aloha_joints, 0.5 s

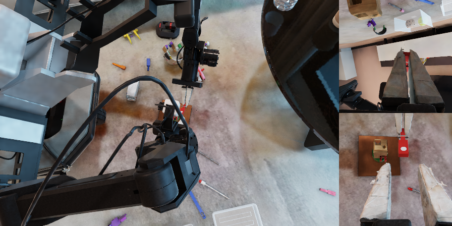R joints 26 108 -39 -58 18 -65, 322 -68 243, 29 70 -65, 96 -23 18, 30. L joints -23 127 -94 0 -39 -84, 357 19 186, -12 -84 -53, 95 -25 18, 7. Camera 298 -308 987, 0 33 -94, 100 0 0
[-0.395, 2.217, -1.632, -0.002, -0.688, -1.466, 0.07, 0.458, 1.879, -0.679, -1.009, 0.319, -1.139, 0.30]

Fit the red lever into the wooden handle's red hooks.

[-0.396, 2.219, -1.632, -0.004, -0.690, -1.470, 0.00, 0.473, 1.929, -0.746, -0.985, 0.305, -1.133, 0.30]
